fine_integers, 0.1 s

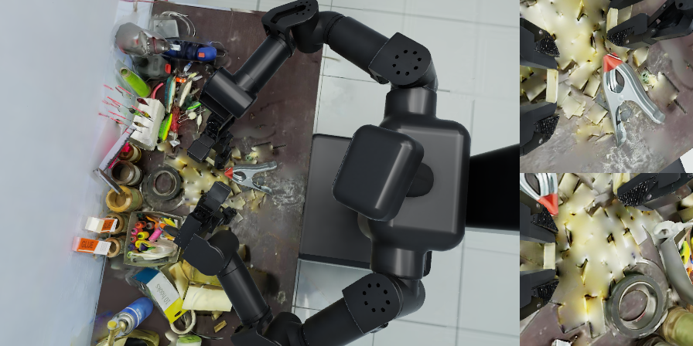R 476 -43 32, 21 42 -88, 90 -44 0, 33. L 416 94 64, -15 -31 -94, -90 43 0, 43. Camera 276 98 1164, 3 -11 -99, -99 -13 -2
47644,-4253,3208,-23995,-14887,-6028,3300,41591,9399,6365,15068,-23997,2625,4314

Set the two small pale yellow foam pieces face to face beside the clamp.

47553,-4149,2510,-23989,-14882,-5993,2704,41603,9510,6273,15084,-24000,2601,3666
